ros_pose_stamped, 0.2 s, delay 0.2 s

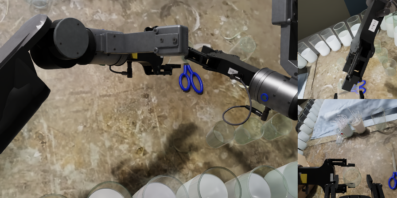R 455 -282 241, 71 44 -55, 15 -85 -50, 60. L 476 -248 200, 16 -85 -51, -92 7 -39, 46. Camera 142 2 864, 33 -25 -91, -17 -96 21
right_pose: {position: {x: 0.4549, y: -0.2815, z: 0.2408}, orientation: {x: -0.879, y: 0.037, z: -0.394, w: 0.267}}
right_gripper: {position: 0.0602}
left_pose: {position: {x: 0.4757, y: -0.2477, z: 0.1998}, orientation: {x: 0.519, y: -0.696, z: 0.445, w: 0.221}}
left_gripper: {position: 0.0458}

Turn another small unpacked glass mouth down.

right_pose: {position: {x: 0.4667, y: -0.2644, z: 0.2161}, orientation: {x: -0.879, y: 0.035, z: -0.392, w: 0.267}}
right_gripper: {position: 0.0606}
left_pose: {position: {x: 0.4745, y: -0.2496, z: 0.2018}, orientation: {x: 0.519, y: -0.693, z: 0.447, w: 0.226}}
left_gripper: {position: 0.0000}
